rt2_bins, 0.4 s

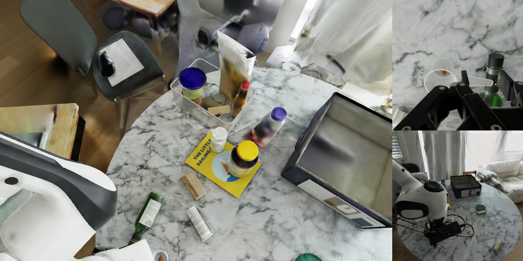R 411 -251 72, 1 8 -100, -90 43 2, 43. Camera 561 -215 661, 4 45 -89, 100 -7 0

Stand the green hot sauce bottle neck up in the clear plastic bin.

0 119 129 126 130 127 125 134
